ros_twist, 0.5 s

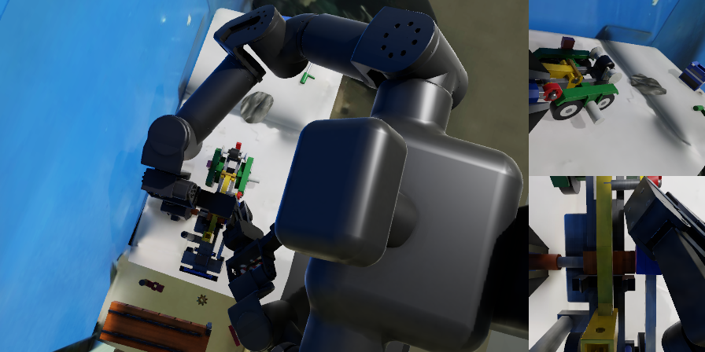R 340 30 52, -3 10 -99, -4 99 10, 15. L 229 -15 62, 45 -71 -54, -72 7 -69, 23. Camera 124 99 1150, 6 -18 -98, -95 -32 0

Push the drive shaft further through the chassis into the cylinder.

right_twist: {linear: {x: -0.015, y: 0.000, z: 0.000}, angular: {x: 0.00, y: 0.00, z: 0.00}}
right_gripper: {position: 0.000}
left_twist: {linear: {x: 0.000, y: 0.000, z: 0.000}, angular: {x: 0.00, y: 0.00, z: 0.00}}
left_gripper: {position: 0.000}
